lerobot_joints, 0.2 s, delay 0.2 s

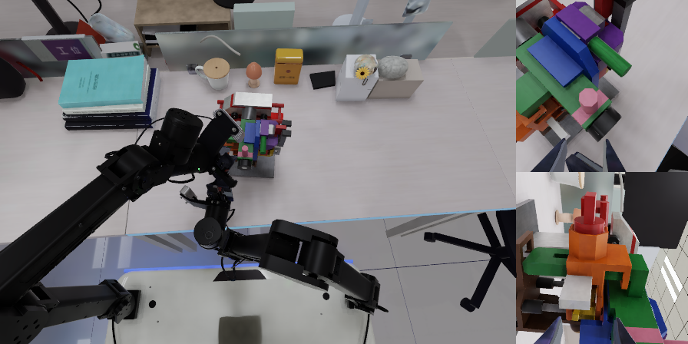R joints 72 127 62 69 79 -94, 316 39 123, 98 -17 0, 0 1 100, 35. L joints -37 87 82 -41 9 8, 311 17 241, 42 -56 -71, -79 -62 1, 25. Camera 32 -29 793, 39 -3 -92, -4 -100 1
{"right_j1.pos": 71.6, "right_j2.pos": 126.9, "right_j3.pos": 61.7, "right_j4.pos": 69.3, "right_j5.pos": 79.4, "right_j6.pos": -93.8, "right_grip.pos": 40, "left_j1.pos": -37.3, "left_j2.pos": 86.8, "left_j3.pos": 82.1, "left_j4.pos": -40.6, "left_j5.pos": 8.9, "left_j6.pos": 8.2, "left_grip.pos": 28}

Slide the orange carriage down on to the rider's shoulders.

{"right_j1.pos": 72.5, "right_j2.pos": 125.0, "right_j3.pos": 59.3, "right_j4.pos": 69.4, "right_j5.pos": 77.5, "right_j6.pos": -93.3, "right_grip.pos": 40, "left_j1.pos": -37.4, "left_j2.pos": 87.1, "left_j3.pos": 82.4, "left_j4.pos": -41.2, "left_j5.pos": 9.0, "left_j6.pos": 8.6, "left_grip.pos": 29}
